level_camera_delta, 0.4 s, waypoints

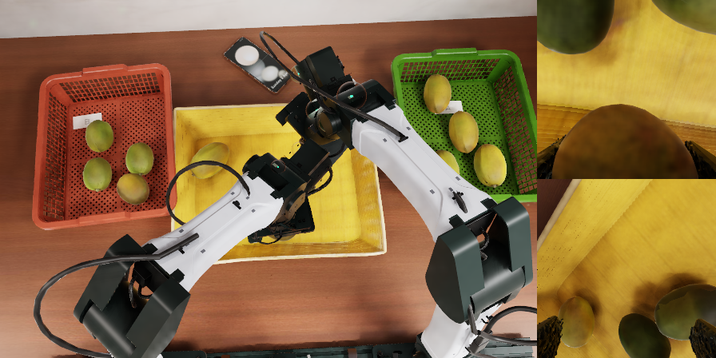R 52 753 359, -28 93 25, 68 38 -63, 80. L 10 813 205, 4 100 1, 98 -4 18, 65. Camera 898, -1 94 35, 100 1 0

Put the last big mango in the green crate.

R444510500499505500501 L452468495507506483495
